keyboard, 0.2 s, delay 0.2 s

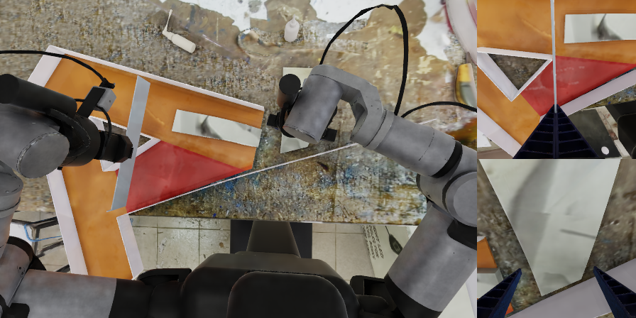R 80 744 75, 0 100 0, 97 0 -26, 103. L -329 579 23, 1 100 0, 98 -1 -21, 2. Camera 782, -11 99 0, 99 11 0

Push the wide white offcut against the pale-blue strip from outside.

R> f4 L> x2
